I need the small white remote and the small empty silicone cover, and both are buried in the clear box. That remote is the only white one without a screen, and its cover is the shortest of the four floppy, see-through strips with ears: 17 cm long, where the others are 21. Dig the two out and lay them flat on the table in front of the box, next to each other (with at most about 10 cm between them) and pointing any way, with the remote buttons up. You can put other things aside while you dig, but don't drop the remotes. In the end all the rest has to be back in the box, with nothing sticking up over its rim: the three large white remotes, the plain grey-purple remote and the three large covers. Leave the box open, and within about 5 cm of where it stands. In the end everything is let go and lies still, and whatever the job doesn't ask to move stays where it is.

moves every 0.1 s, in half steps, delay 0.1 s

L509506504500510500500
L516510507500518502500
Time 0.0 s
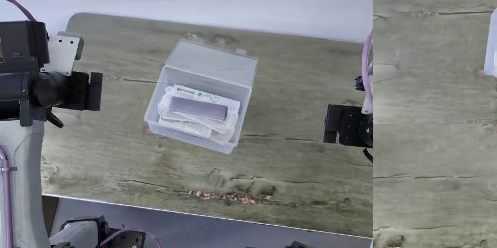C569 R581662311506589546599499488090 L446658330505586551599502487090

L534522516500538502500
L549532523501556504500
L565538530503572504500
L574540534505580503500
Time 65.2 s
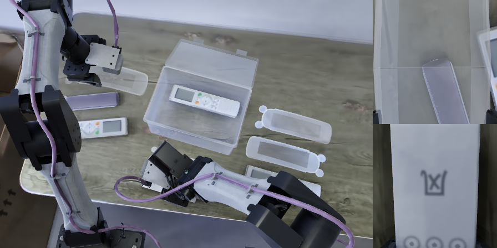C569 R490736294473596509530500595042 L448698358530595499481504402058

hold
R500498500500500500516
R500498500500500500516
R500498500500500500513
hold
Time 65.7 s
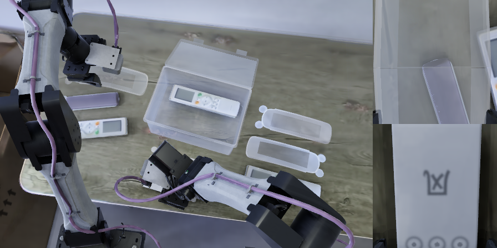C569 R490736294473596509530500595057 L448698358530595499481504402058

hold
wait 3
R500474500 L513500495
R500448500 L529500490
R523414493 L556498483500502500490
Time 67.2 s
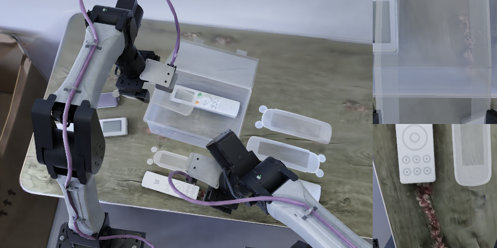C569 R522705290470594517537495593076 L483700346528596490470499404058

R644476468489490504500 L608486477504494497490
R639484473489486506500 L594486480502494498490
R630484477492482510500 L584486483502494498490
R622476488497478515500 L562486496504492497490
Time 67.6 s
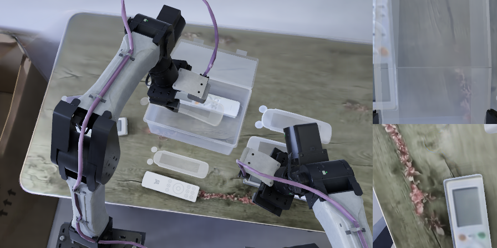C569 R550702290472595516546498589076 L500700339527596488468497405058

R618468497503476518500 L548488505503492495490
R608468501506476519500 L527492511504492497490
R596470502506476519500 L515494515504494497490
R565474499505476517500 L509496517504494497490
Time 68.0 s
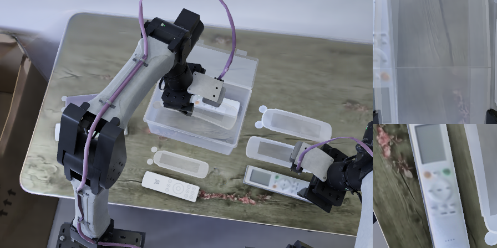C569 R571699292469593517547500588076 L505698338527596489469498405058

R542478498505480515500 L507498517504496497490
R511484492505484513500 L507498517
R494486491503488514500 L507498517
R486490491501492514500 L507498513
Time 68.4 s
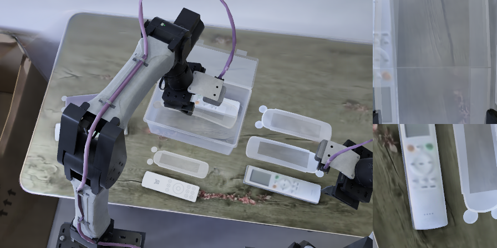C569 R580697293465592517540498592076 L505698339528595490470499405058

R486490492498496513500 L504500509
R487492494498498513500 L503500504
R489492496498500513500
R491494496498500511500
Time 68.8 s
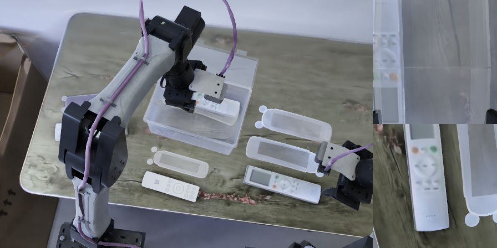C569 R579697292463592517538499592076 L506698340529595491471500404058

R493494497499500506500
R493496497
hold
hold
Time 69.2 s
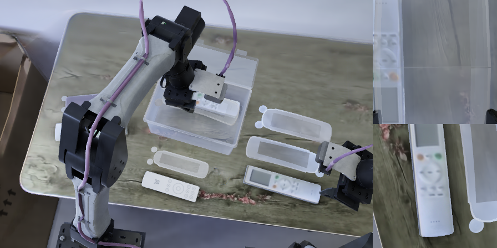C569 R578696292460590516538501592076 L506698340529595491471500404058

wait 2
R491520504499498496500 L500522500
R479538508499496494500 L500544500
R462574514496494489500 L500586498
R451600520495494485500 L499616496
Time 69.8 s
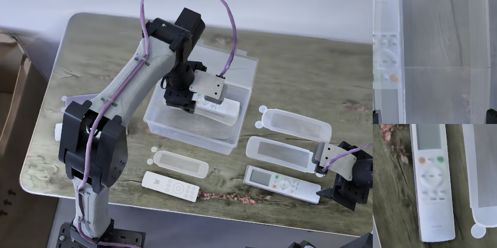C569 R574700292459590514535502594076 L506703340528595491471499404058

R452618528496494478500 L502630500
R460624536499496472500 L505634507
R475616540503500473500 L507618513505500495490
R487610539504506477500 L507600515507500495490
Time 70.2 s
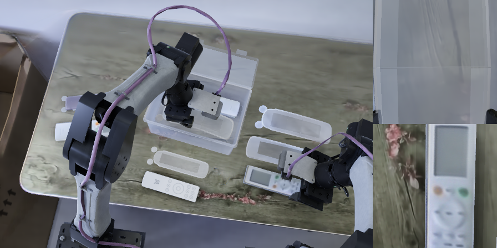C569 R562718293464593505525505597076 L505724338527596488471496404058

R504596532507510482500 L509574513507500495490
R511584526508510486500 L508556509507500495490
R514566518508508488500 L505534505
R513554512508504490500 L502520500
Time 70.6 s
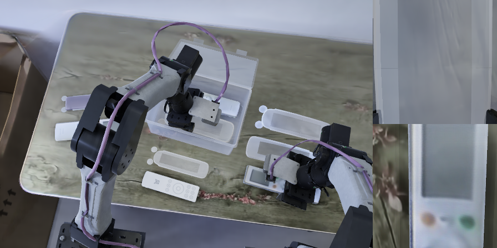C569 R562731295467594505529504596076 L506734340529595491471500404058

R512536508506502491500 L501512496
R509524506504502491500 L498510490
R509516506502502491500 L495510487
R508514500501502494500 L495510485
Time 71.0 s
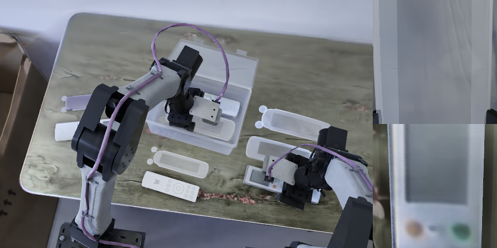C569 R562733296469595509529501596076 L506734341529595492471501404058

R506514497499502494500 L496508489
R505514495499502494500 L498504492
R505512495 L497502496
R504508497 L499502496
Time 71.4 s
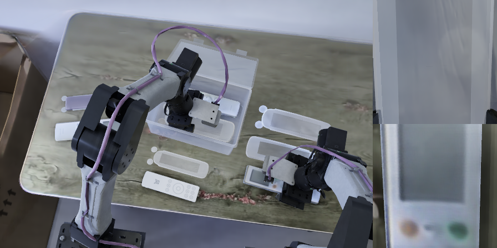C569 R563735296470595509530501595076 L506735340529595491471500404058

R502504500 L499502496
hold
hold
hold
